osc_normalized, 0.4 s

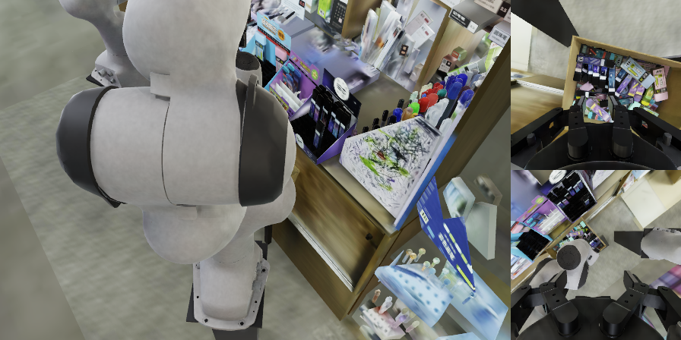R 184 -102 429, -1 -3 -100, -54 -84 3, 85. L 205 -43 -35, -4 -2 -100, -36 93 -1, 35. Camera -125 -739 925, 27 52 -81, 88 -47 0

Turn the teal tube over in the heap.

[0.000, 0.000, 0.000, 0.000, 0.000, 0.000, -1.00, 0.000, 0.094, -0.279, 0.003, -0.003, 0.002, 0.17]
